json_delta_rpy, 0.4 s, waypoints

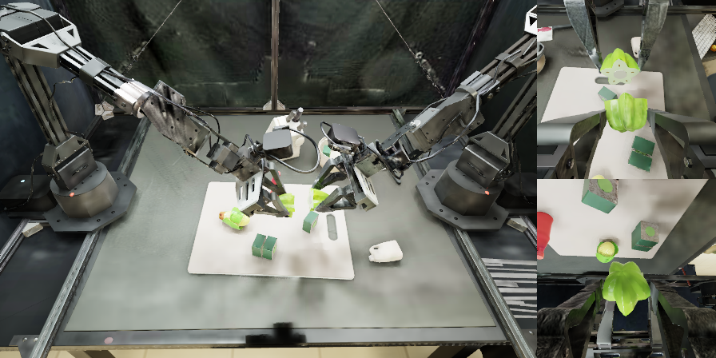R -109 -77 143, -2 76 -65, -100 -3 -1, 46. L -118 -7 141, 1 -69 -72, -100 -1 0, 43. Camera -546 27 626, 72 -1 -70, -1 -100 0

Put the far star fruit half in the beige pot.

{"right": {"position": {"x": 142.3, "y": -51.7, "z": -4.6}, "rotation": {"roll": -12.0, "pitch": -7.4, "yaw": -9.7}, "grip": 0.00}, "left": {"position": {"x": 52.7, "y": 6.0, "z": -40.1}, "rotation": {"roll": -0.3, "pitch": -0.4, "yaw": 22.7}, "grip": 0.00}}
